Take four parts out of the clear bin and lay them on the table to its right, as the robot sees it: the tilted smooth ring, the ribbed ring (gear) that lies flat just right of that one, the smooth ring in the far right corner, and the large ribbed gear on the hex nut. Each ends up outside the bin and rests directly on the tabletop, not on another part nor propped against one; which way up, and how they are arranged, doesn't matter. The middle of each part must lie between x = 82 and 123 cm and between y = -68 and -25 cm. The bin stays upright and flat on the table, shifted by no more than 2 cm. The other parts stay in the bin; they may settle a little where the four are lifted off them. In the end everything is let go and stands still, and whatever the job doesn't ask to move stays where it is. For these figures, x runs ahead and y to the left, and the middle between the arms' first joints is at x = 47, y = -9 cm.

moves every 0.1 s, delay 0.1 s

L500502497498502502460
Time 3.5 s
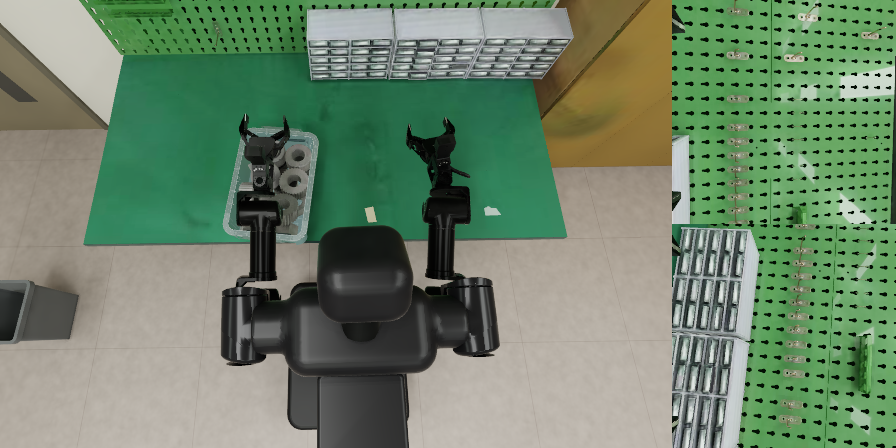C572 R567737418484499599598493516107e571751277 L445721415503472596600500497106e444752275

L501504494496503504460
L500506489493506508460e463496488
L501508485490508510475e451493486
L501510482489509513489
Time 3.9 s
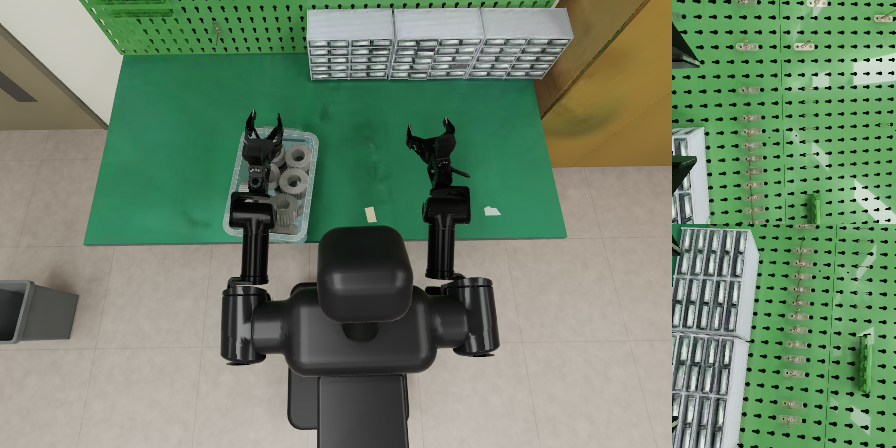C572 R567737418484499599598493516107e571751277 L445723412510481598599506491064e437751272

L505510481488510513495
L503511481488510513500
L501508481489510513500
L500509481488510513500
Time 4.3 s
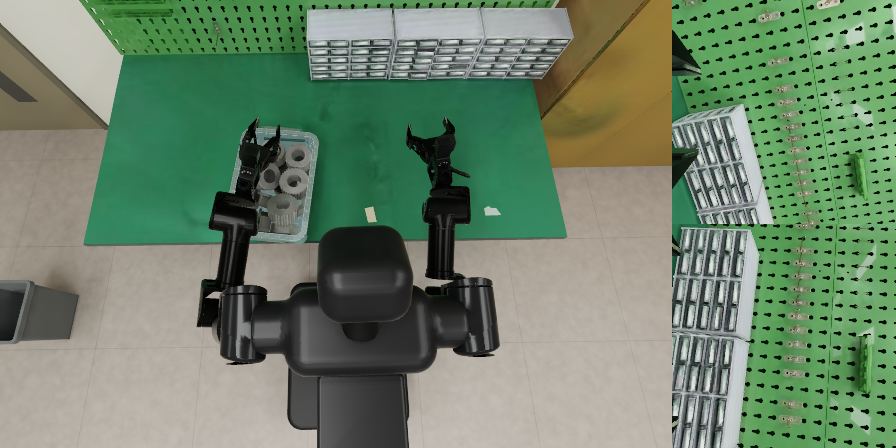C572 R567737418484499599598493516107e571751277 L447728405526501597595520475057e421747268

L500509481488510513500
L500508482488510513500
L501508482488510513500
L501506482489510513500
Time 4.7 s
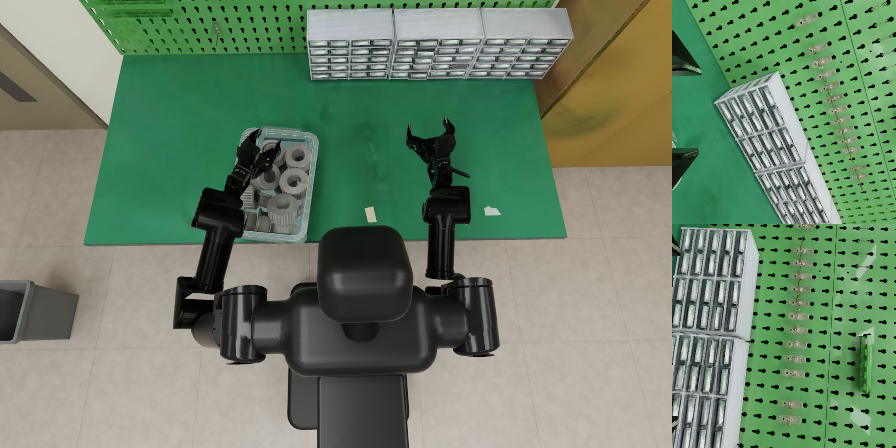C572 R567737418484499599598493516107e571751277 L447733398537525589585529456056e409739267

L502508482489510512500
L502509482488510513500
L502509482488510513500
L502507483489511513500
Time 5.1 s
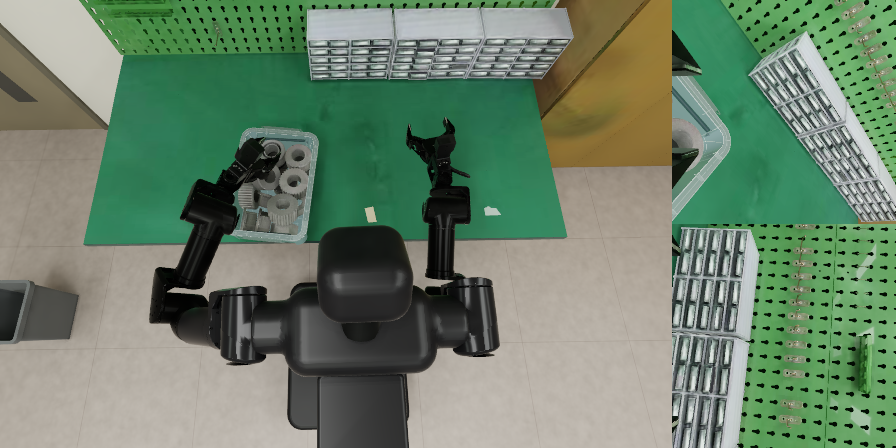C572 R567737418484499599598493516107e571751277 L448738389543550575571533437056e398728271

L501508483489511513500
L501509483488510513500
L501509482488510513500
L501508483489510513500
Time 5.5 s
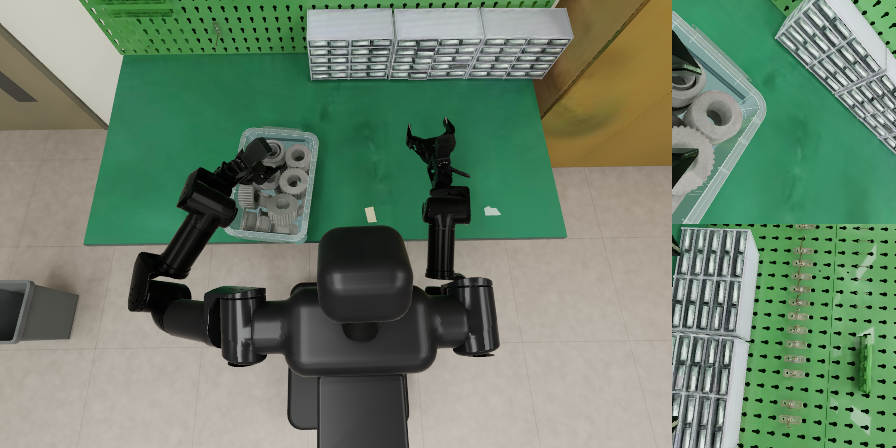C572 R567737418484499599598493516107e571751277 L449742382544567560557531424056e392718276

L500508484489510513500
L501508484488510513500
L500508486488510513500
L500507488489510513500
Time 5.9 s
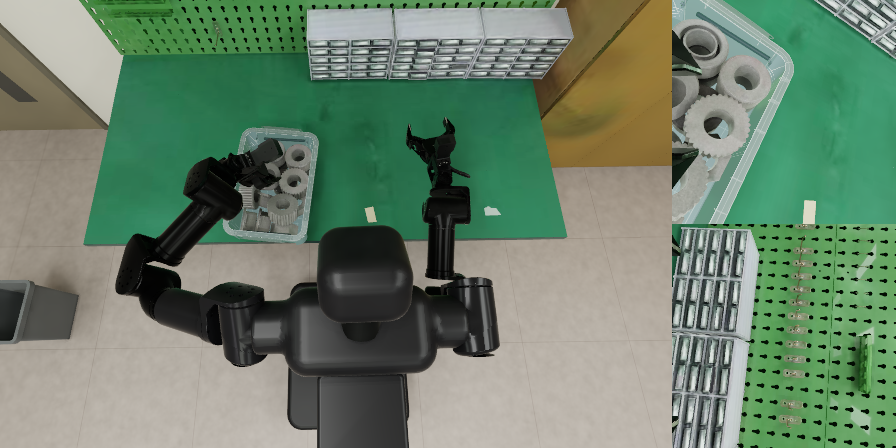C572 R567737418484499599598493516107e571751277 L450747374537585537537523410056e389708285

L499507489489510513500
L499507490488510513500
L500507492488510513500
L500507493488510513500
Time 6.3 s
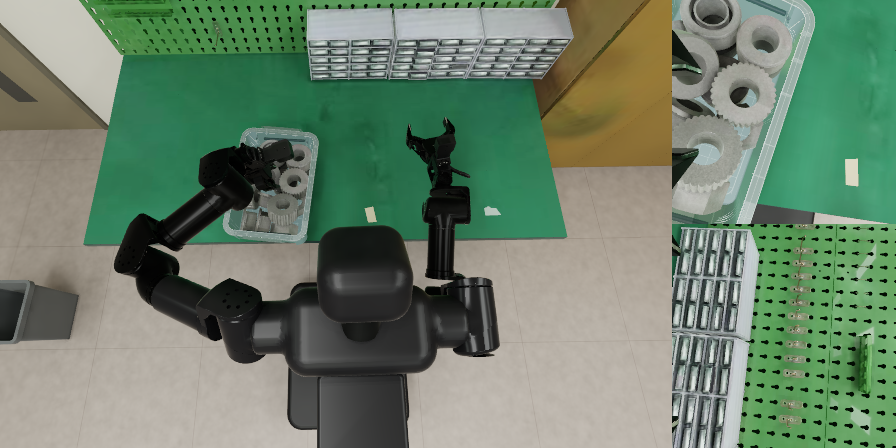C572 R567737418484499599598493516107e571751277 L450749370527594519523512403056e391702293

L500507493488510513500
L500509491490509511500
L500511490491508510500
L499517486493506508500
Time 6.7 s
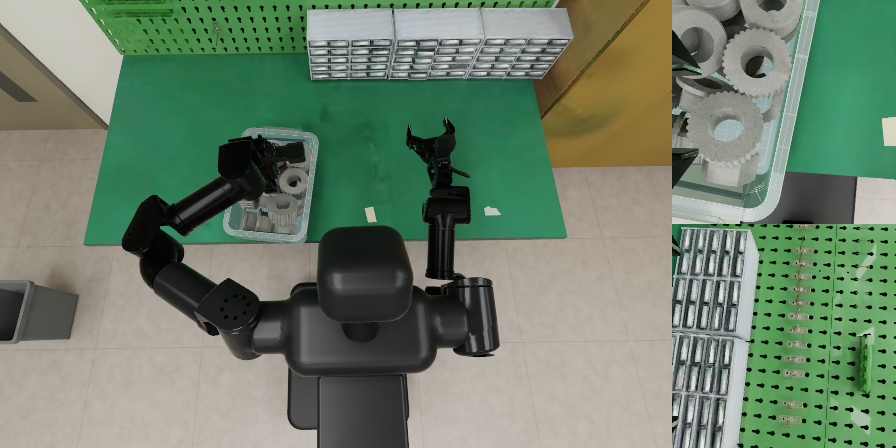C572 R567737418484499599598493516107e571751277 L450753365511599498508497400056e395697301

L499521484494505506500
L499515487496503504500e500494503
L500514490496503504500e502493505
L499513493497504504500
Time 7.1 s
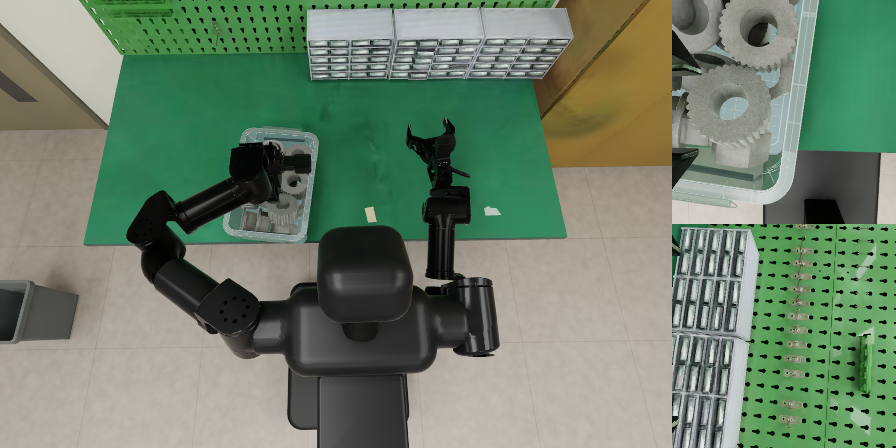C572 R567737418484499599598493516107e571751277 L450760360505599491503491400056e397696303

L499515493496504504500
L499512494497502503500
L500510496498501503500
L499509497498502503500e504494505
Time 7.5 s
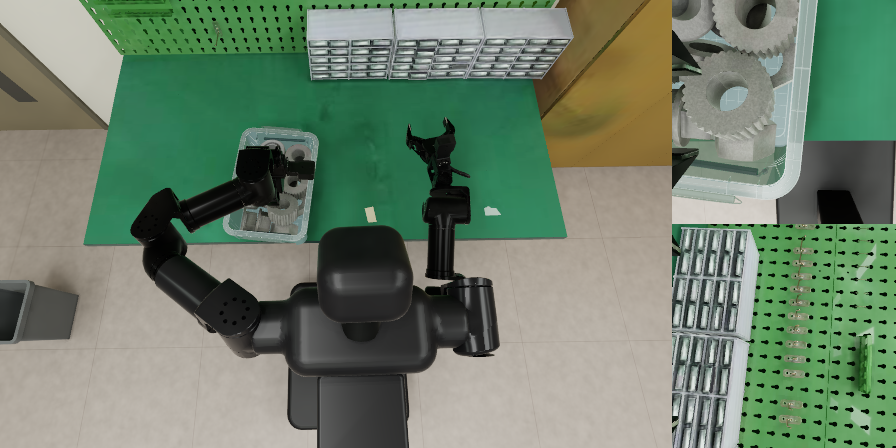C572 R567737418484499599598493516107e571751277 L450764358500599487500487401056e398696305

L499509497497502502500e503493506
L498506499498502502500
L499506499498501502500
L500507498498502502500
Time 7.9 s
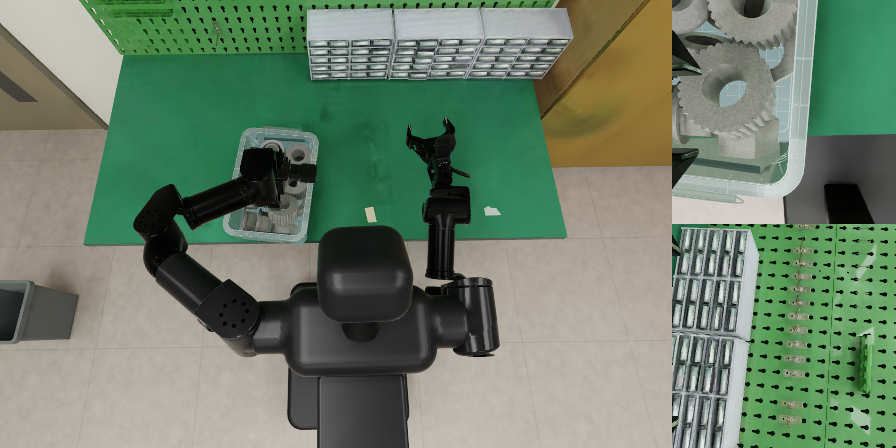C572 R567737418484499599598493516107e571751277 L449767357498599483498483401056e399695307

L499506499
L499503499
Le501495503
Le501495503
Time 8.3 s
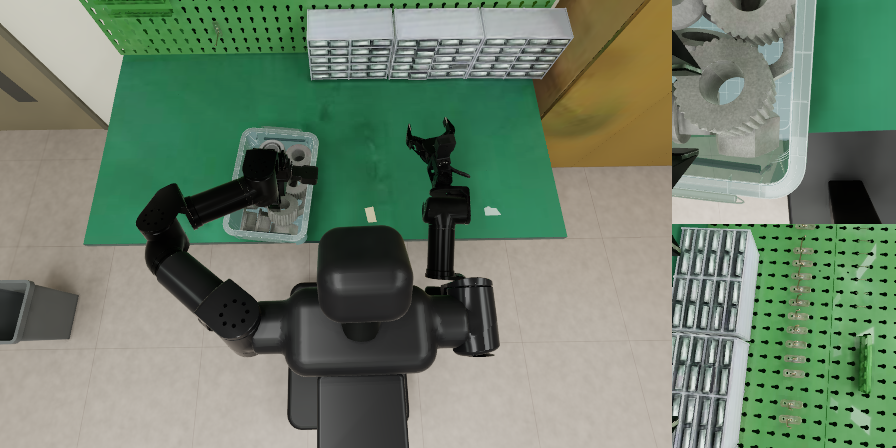C572 R567737418484499599598493516107e571751277 L449769356496598482497482402056e400695307

hold
hold
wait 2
L502509497499500502500
L503518494499500503500
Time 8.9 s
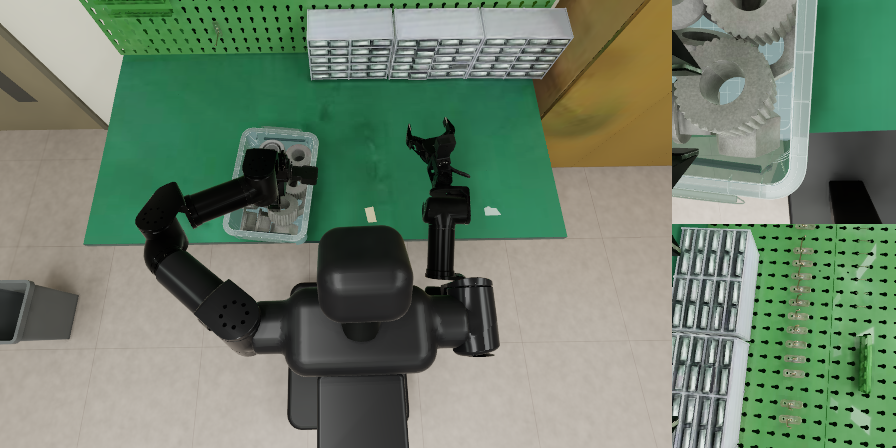C572 R567737418484499599598493516107e571751277 L449769356496598482497482402056e400694308

L503523492498500503500
L501524492498499503500
L500521495
L499518495
